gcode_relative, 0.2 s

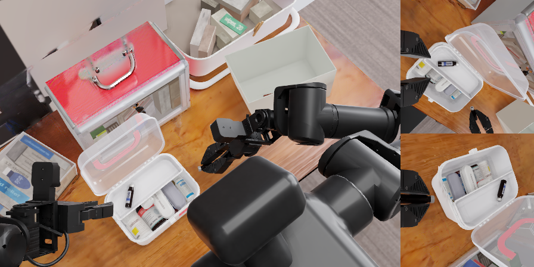R 304 -135 118, 22 53 -82, 91 -41 -2, 16. L 340 149 238, 8 -49 -87, -69 -65 30, 33. Camera -32 158 1305, 32 -25 -91, -62 -79 0

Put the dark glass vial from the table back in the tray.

T1 G91 G1 X6.6 Y5.9 Z10.0 A0.3 B-0.4 C5.3 S0.8
T2 G91 G1 X-6.7 Y18.8 Z19.4 A-1.2 B1.5 C-0.3 S38.5
